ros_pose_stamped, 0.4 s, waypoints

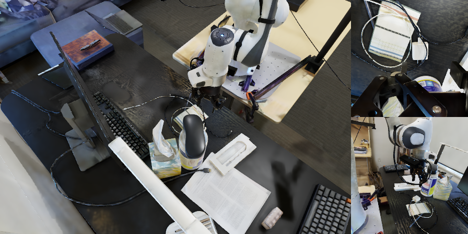R 375 65 166, 7 1 -100, -20 98 0, 65. Camera 860 320 951, -40 -35 -85, -66 75 0
pose: {position: {x: 0.3749, y: 0.0651, z: 0.1661}, orientation: {x: -0.099, y: 0.994, z: 0.003, w: 0.033}}
gripper: {position: 0.0650}

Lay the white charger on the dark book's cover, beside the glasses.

pose: {position: {x: 0.3946, y: 0.0713, z: 0.0517}, orientation: {x: -0.120, y: 0.987, z: 0.012, w: 0.111}}
gripper: {position: 0.0655}
